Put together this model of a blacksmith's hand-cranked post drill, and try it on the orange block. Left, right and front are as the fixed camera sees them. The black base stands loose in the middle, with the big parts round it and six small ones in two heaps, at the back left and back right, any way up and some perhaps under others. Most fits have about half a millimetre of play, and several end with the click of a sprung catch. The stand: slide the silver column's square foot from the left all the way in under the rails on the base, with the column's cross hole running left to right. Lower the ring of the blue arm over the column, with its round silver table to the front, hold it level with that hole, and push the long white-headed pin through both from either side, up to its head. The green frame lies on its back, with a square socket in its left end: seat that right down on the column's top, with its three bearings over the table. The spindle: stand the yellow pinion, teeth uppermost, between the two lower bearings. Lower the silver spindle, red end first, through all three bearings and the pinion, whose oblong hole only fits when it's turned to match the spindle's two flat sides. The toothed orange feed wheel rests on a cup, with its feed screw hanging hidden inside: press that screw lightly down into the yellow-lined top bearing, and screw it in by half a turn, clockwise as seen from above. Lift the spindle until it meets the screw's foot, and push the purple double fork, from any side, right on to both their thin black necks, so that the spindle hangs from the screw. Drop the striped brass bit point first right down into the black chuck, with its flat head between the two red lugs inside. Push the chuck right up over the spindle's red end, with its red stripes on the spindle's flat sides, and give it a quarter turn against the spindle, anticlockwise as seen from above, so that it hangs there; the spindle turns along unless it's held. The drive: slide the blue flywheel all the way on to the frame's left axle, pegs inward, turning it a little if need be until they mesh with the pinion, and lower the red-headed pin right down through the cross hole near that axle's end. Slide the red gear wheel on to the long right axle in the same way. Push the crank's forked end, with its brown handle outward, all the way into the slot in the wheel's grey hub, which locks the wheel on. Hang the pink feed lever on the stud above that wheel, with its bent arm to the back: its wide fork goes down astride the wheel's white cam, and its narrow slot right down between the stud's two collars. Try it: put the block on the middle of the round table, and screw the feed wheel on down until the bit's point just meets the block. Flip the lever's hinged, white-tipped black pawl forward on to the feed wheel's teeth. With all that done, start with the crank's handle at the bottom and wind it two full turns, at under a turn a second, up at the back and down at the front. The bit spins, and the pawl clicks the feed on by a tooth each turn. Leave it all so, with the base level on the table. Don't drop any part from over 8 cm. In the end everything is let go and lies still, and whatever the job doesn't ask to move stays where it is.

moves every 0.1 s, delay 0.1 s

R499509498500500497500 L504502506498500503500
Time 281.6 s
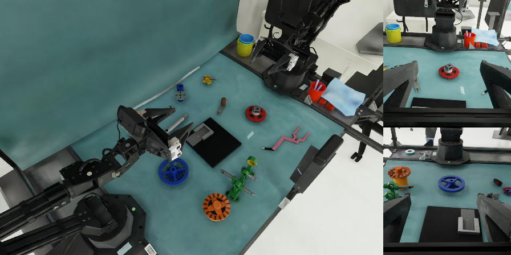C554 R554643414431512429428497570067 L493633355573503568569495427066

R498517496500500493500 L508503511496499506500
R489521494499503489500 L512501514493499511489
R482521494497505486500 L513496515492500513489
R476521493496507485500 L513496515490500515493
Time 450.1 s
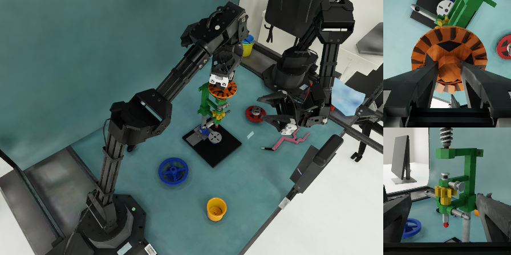C554 R552656382403475499500498600066 L521632382499600503534498594022

L502504497
L501503497
L501502498
L502502497
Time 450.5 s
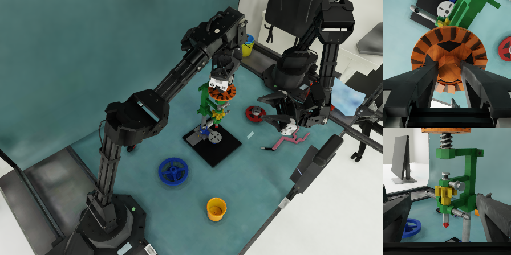C554 R552656382403475499500498600066 L521634382499600503534498594022

L501503498
L501502499501500500490
L500502499
L500502499
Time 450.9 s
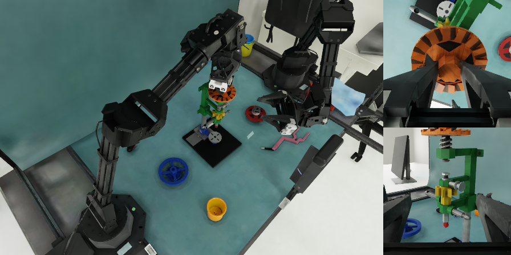C554 R552656382403475499500498600066 L521635382499600503534497594022

hold
hold
hold
hold
L501502500
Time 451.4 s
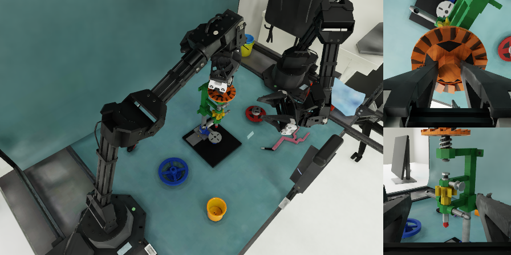C554 R552656382403475499500498600066 L521635382499600504534497594022

hold
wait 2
L500502500499511500490
L500502500499523501490
L499502500499532501490
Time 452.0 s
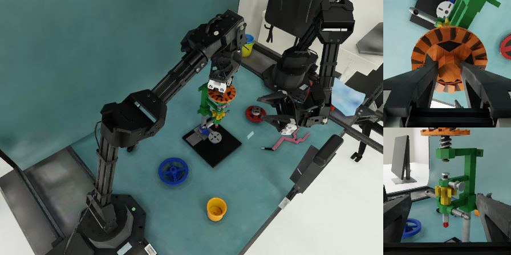C554 R552656382403475499500498600066 L521635382499600504546497588022

L499501500499535500490
L498501501499536500490
L498502501499536500490
L498502501499533500490
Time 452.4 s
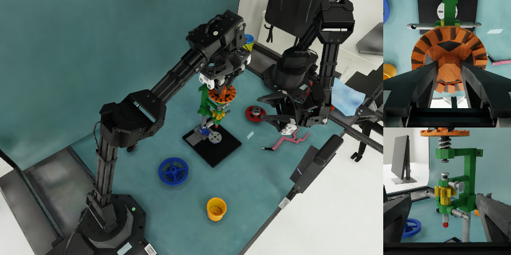C554 R552656382403475499500498600066 L521635382500600503581498558022

L498501502499529500490
L498502501498530501490
L498502501498532501490
L498502502498533500490
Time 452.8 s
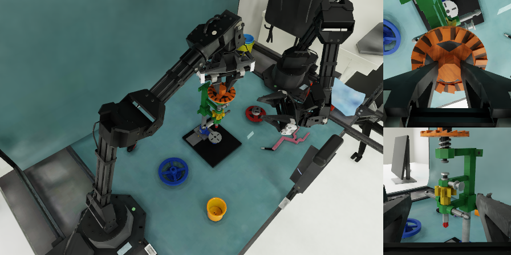C554 R552656382403475499500498600066 L521636382500600502598499521022

L499502503498533500490
L499502503499533500490
L499502503499532500490
L499502504499532500490
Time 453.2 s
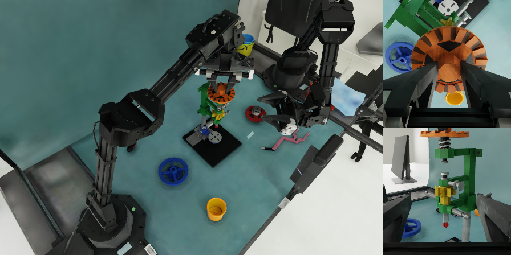C554 R552656382403475499500498600066 L521636382501600500598500478022

L499502504499533500490
L500502504498534500490
L499502504499535501490
L500502504499533500490
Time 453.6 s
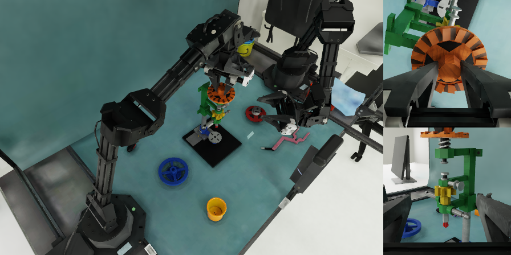C554 R552656382403475499500498600066 L521636382500600499578499438022

L500502504499531500490
L500501505499529500490
L500502505499528500490
L500502505499531500490
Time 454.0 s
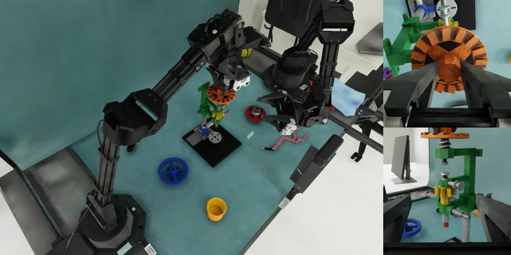C554 R552656382403475499500498600066 L522636381499600498548499412022

L500502505499534500490
L500502505499533500490
L500502505499531500490
L501502504499530500490
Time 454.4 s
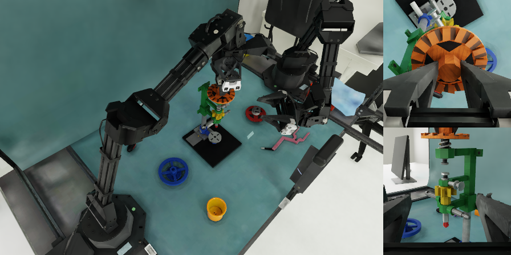C554 R552656382403475499500498600066 L522637381498600497512498401022

L501502504499530500490
L502502504499533500490
L502502504499536500490
L502503503499531500490
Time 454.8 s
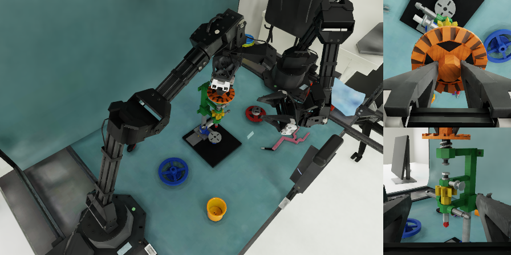C554 R552656382403475499500498600066 L522637381496600497470496405022

L502502503500525500490
L502502502500514500490
L502501502500506500490
L501502503
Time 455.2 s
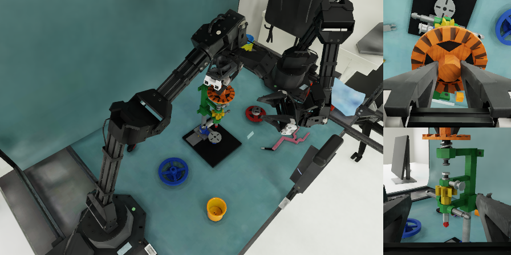C554 R552656382403475499500498600066 L522637381495600498446496416022

L502502503
L502501502
L502501502
L501501502
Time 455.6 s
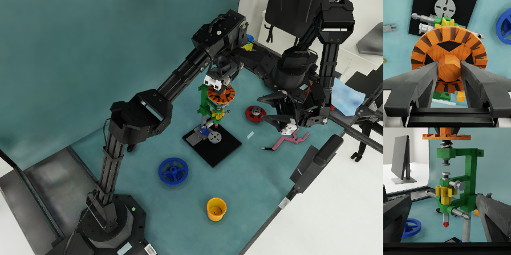C554 R552656382403475499500498600066 L522637381495600499445496416022

L500502501
L500502501
hold
L500501501500500500522
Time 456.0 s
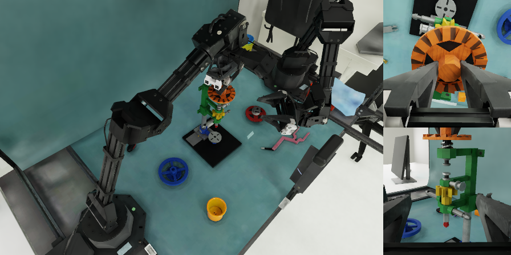C554 R552656382403475499500498600066 L522637382495600499445496417022

L500500500500500500522
L500500500500500500516
hold
L498490501
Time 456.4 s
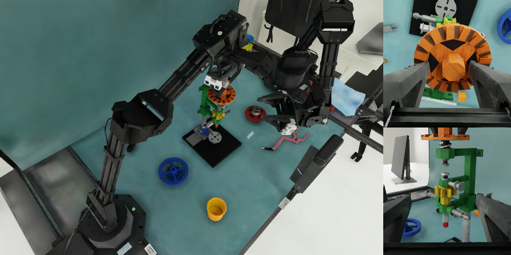C554 R552656382403475499500498600066 L522638382494600498445496417042

L497483502500499500500
L491475501501495499500
L486471498502491498500
L479482496501486499525
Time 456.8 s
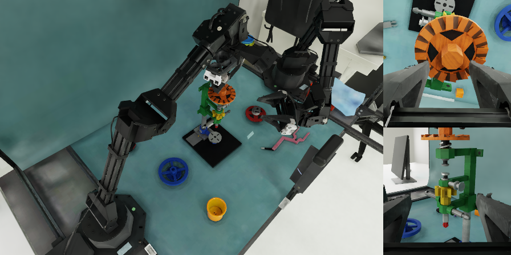C554 R552656382403475499500498600066 L520632383494600498449496414042

L473495496500483500525
L469501495502480498514
L467503493503479497500
L468506493504480496500
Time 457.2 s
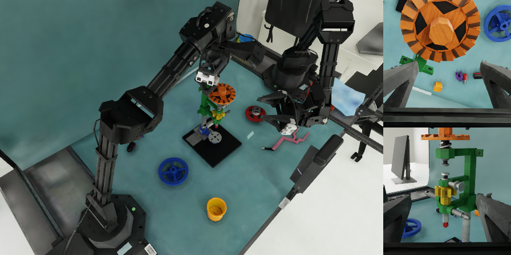C554 R552656382403475499500498600066 L510634382494600497470496405066

L469509493504480495500
L470511493505480494500
L470513493506479494500
L471514494506480494500
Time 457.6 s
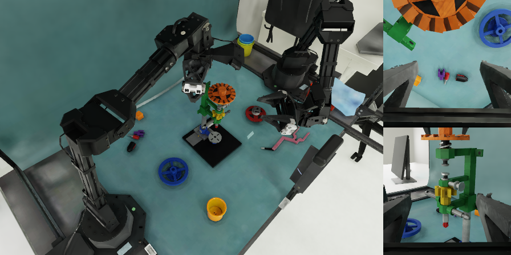C554 R552656382403475499500498600066 L500639381499600502495501400066

L472515495506480494500
L473517496506479493500
L473518496506479493500
L474519496506480493500
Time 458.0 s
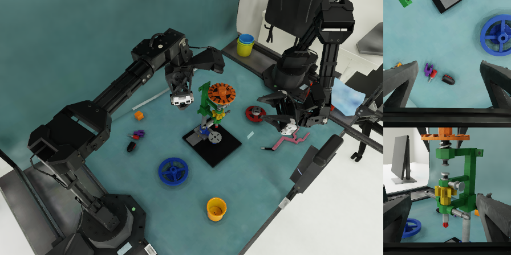C554 R552656382403475499500498600066 L489646380504600509521508403066

L475519496506480493500
L475520496507480493500
L475521497507479493500
L475522497506480493500
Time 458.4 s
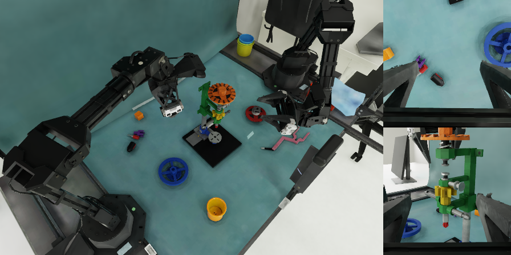C554 R552656382403475499500498600066 L481652379508598517542512410066

L475523499506480493500
L475523499506479492500
L476524498505479492500
L477525498505479493500
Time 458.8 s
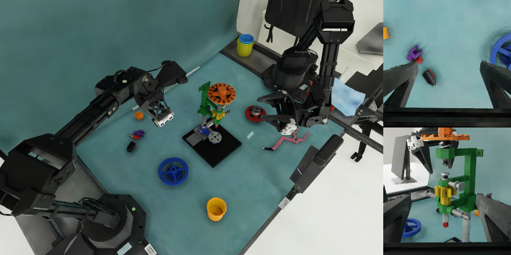C554 R552656382403475499500498600066 L471661378511596527567513427066

L476526498505480493500
L476526498505480493500
L475527498504479493500
L476528498504479493500
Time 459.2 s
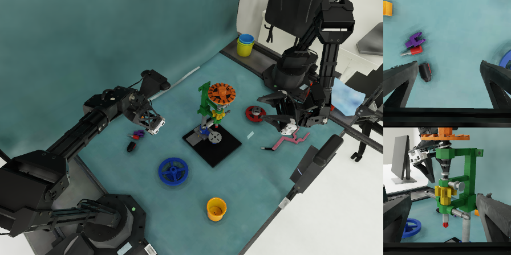C554 R552656382403475499500498600066 L462670377511593535584511447066

L477528499504479494500
L477529499502480494500
L480528498501483495500
L484524498500486496500
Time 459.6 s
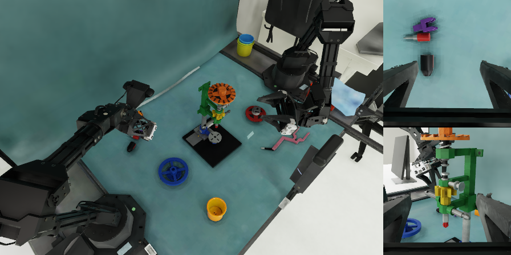C554 R552656382403475499500498600066 L454678377508591541594506466066

L488521499500488497500
L490518499499490497500
L491515499499492498500
L492513499499493499500
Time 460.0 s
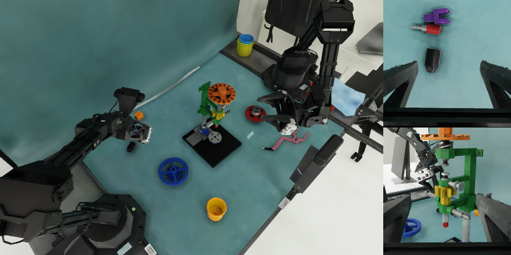C554 R552656382403475499500498600066 L449684376506590542598503480066

L494512499499494499500
L496510499499496499500
L495509501500496499500
L494509502500496499500
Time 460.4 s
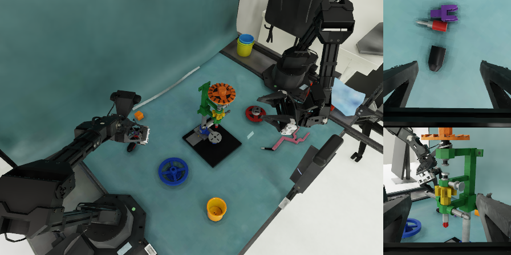C554 R552656382403475499500498600066 L447687376505590543599502486066

L494510503500495499500
L497508502499497499500
L499506500
L499504500
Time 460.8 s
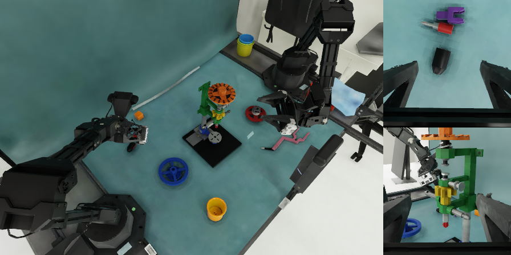C554 R552656382403475499500498600066 L446688377504590544599501490066

L499504500
L500504500
L500504499
L500503500
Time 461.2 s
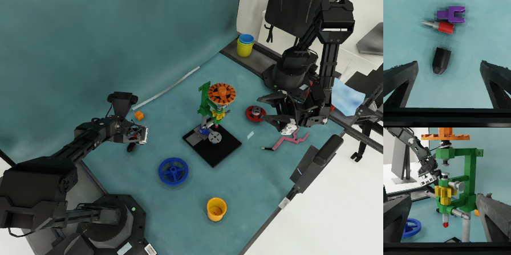C554 R552656382403475499500498600066 L446689377504590544599501490066

hold
hold
hold
hold
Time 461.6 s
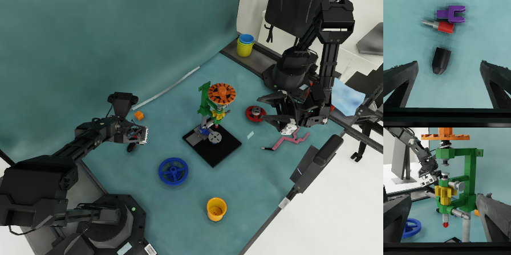C554 R552656382403475499500498600066 L446689377504590543600501490066

L498500506499503503500
L496499514497506507500
L490501521495510511479
L485503526495512513479
L482506526495514514487
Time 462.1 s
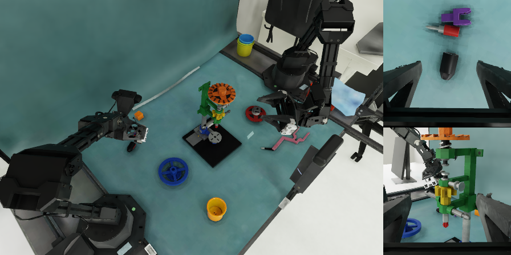C554 R552656382403475499500498600066 L443692382498593537597510479047

L480506525495514515500
L483504522495514514500
L485502519495514513500
L489501516495514511500
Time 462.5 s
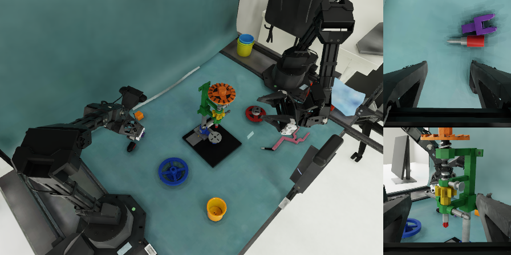C554 R552656382403475499500498600066 L437695388488595530589524460045

L492499515496514510500
L493499513495515510500
L494499512495516511500
L496499511494516511500
